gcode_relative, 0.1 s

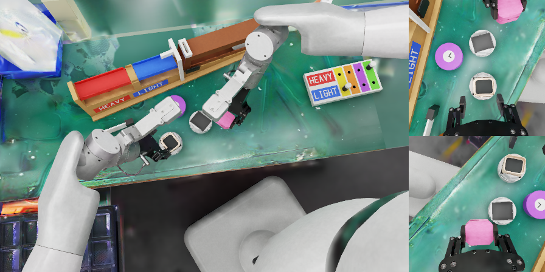R 376 -55 76, -18 44 -88, 93 36 -1, 43. L 409 120 77, 7 -46 -89, -99 -14 0, 53. Camera 192 124 948, 19 -12 -97, -53 -85 0

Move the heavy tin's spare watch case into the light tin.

T1 G91 G1 X-4.8 Y-5.5 Z0.6 A0.0 B0.0 C0.0 S35.0
T2 G91 G1 X-0.6 Y-5.4 Z-3.0 A0.0 B0.0 C0.0 S53.2
